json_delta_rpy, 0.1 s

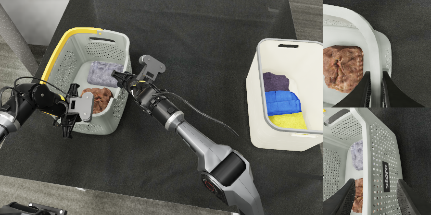R 452 101 197, 64 41 -65, -8 -81 -58, 49. L 311 225 180, 24 -28 -93, -97 -6 -23, 11. Camera -15 -58 922, 46 6 -89, 12 -99 0

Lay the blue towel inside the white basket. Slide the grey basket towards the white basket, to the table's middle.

{"right": {"position": {"x": 0.1, "y": 0.6, "z": -0.3}, "grip": 0.47}, "left": {"grip": 0.00}}
